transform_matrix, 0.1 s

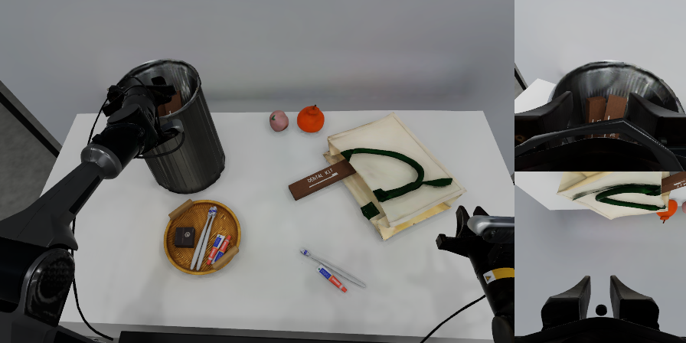R 277 -317 270, 95 -5 -31, 6 100 1, 22. L 509 330 362, 86 33 -39, 38 -92 4, 64. Camera -9 7 851, 54 10 -84, 7 -99 -8
right matrix: -0.311 0.056 0.949 0.277 0.025 0.998 -0.050 -0.317 -0.950 0.009 -0.312 0.270; gripper: 0.022
left matrix: 0.347 0.379 0.858 0.509 0.184 -0.925 0.334 0.330 0.920 0.042 -0.391 0.362; gripper: 0.064

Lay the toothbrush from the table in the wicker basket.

right matrix: -0.311 0.055 0.949 0.277 0.025 0.998 -0.050 -0.317 -0.950 0.008 -0.312 0.270; gripper: 0.023
left matrix: 0.229 0.507 0.831 0.464 0.504 -0.792 0.344 0.317 0.833 0.340 -0.437 0.380
